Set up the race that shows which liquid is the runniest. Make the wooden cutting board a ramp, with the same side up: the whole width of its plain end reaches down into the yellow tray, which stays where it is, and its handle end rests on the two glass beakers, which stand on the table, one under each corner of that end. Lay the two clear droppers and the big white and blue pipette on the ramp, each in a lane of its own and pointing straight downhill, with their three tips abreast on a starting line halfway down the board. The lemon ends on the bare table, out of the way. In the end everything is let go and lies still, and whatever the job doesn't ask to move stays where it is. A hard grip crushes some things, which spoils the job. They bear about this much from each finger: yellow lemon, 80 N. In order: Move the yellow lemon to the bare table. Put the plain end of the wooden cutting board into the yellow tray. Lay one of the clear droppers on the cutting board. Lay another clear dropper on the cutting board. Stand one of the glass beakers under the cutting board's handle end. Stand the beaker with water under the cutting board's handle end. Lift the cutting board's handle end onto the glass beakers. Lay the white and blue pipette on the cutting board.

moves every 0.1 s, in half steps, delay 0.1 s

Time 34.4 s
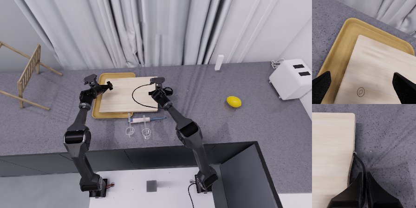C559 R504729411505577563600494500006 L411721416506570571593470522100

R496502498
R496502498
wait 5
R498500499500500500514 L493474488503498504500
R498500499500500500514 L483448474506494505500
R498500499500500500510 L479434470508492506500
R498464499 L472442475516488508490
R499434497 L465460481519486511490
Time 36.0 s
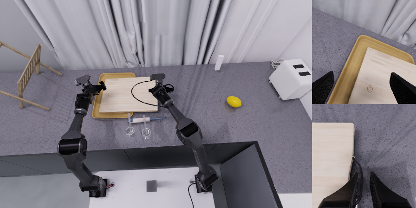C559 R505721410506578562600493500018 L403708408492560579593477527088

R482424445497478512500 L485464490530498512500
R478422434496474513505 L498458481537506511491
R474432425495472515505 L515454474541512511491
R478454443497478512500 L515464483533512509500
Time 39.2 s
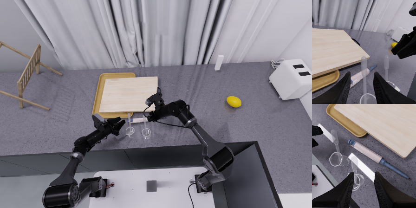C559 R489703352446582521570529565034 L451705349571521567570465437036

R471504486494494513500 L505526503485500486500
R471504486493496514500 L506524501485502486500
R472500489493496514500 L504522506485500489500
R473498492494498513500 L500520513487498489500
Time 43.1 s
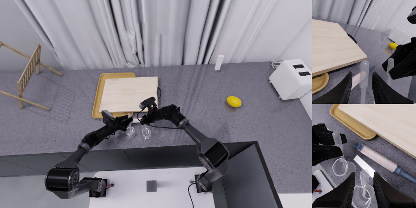C559 R479712351441579519568536564028 L460710355574522563565457438030

R502496501502500501492 L502496496502500501492
R502496501502500501492 L501498498500500500492
R501496498502498501492 L499498497500500500492
R501496498502498501492 L500498500500500500492
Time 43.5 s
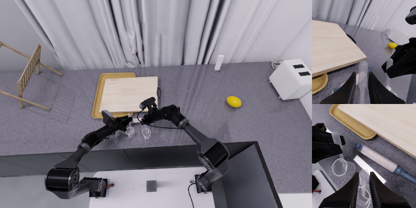C559 R479712351441579519568536564016 L461710355575522563565457437018

R501496498500498500494 L500498500500500500493
R500496500500500500495 L500500500500500500495
R498496499
R498496499
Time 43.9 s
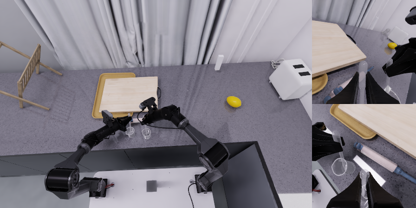C559 R479712351441579519568535564006 L461710355575522563565457437010

hold
hold
R500496500500500500495 L500500500500500500495
R500498500500500500495 L500500500500500500495
R500498500500500500495 L500500500500500500495
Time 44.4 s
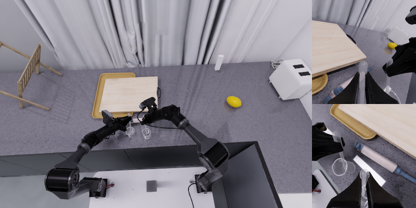C559 R479712351441578519568535564006 L461710355575521563565457437008

R500500500500500500506 L500500500500500500495
L500500500500500500495
L500500500500500500495
L500500500500500500506
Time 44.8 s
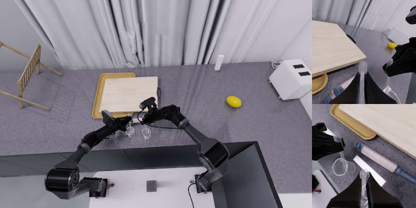C559 R479712351441578519568535564006 L461710355575521563565457437006

hold
hold
hold
R501462503
R501422507
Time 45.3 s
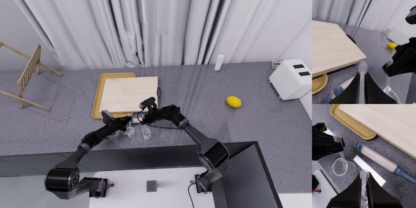C559 R479711351441578519568535564006 L461710355575521563565457437006

R501396512
R503394512
R503430539493514501500
R500464564487526505500
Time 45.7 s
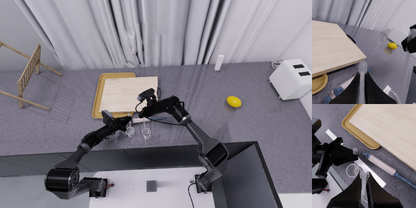C559 R478692353439577520567536566006 L461710355575521563565457437006

R500494560487524505500
R500512569488528507500
R500518580489532510500
R499514566492528507500
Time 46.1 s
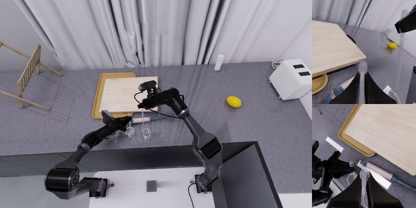C559 R478689362440576524574542553006 L461710355575521563565457437006

R502512574493530510500
R504510584494534513500
R504506571497528512500
R508508577495532515500
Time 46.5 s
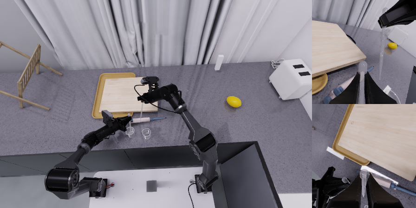C559 R478692373441575529579548538006 L461710355575521563565457437006

R510508585494536517500
R509502569498528514500
R511504565496530513500
R511506565495534515500
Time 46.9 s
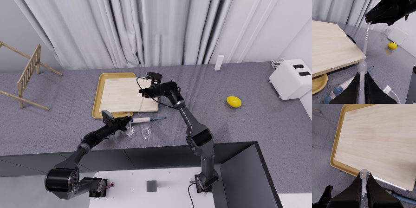C559 R479695383442574534581554521006 L461710355575521563565457437006

R512506568491540518500
R514508569489542519500
R515508562489542519500
R513506557489542519500
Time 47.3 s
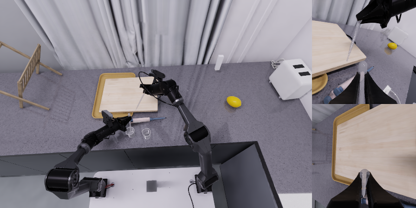C559 R480699391444573539579561499006 L461710355575521563565457437006

R513504553489544519500
R512502550488544516500
R513500546488542516500
R513500542488542516500
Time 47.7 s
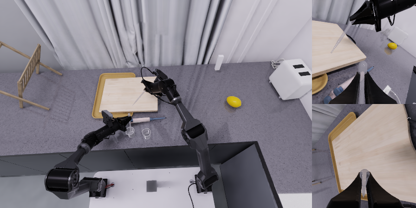C559 R481704399448573544571566474006 L461710355575521563565457437006

R512504535486540515500
R513502533486542515500
R514502531489542515500
R513502528489542515500
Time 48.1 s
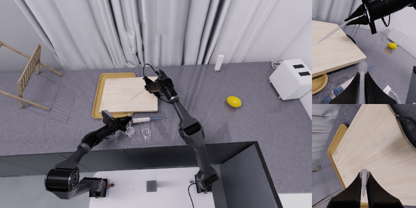C559 R481708404453575547556567451006 L461710355575521563565457437006

R512500526490540515500
R512498526492540516500
R512500526492540516500
R509498527494542517500
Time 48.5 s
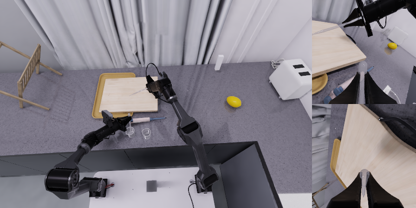C559 R483712407459576550537564432006 L461710355575521563565457437006

R509502527494542517500
R508504526495540515500
R507508528498536514500
R506510525501530512500
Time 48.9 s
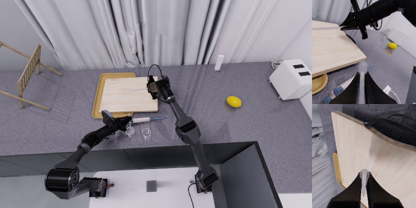C559 R484718410464578551514559420006 L461710355575521563565457437006

R505506522505524509500
R504504520509514504500
R504502515509506500500
R505498513511502496500
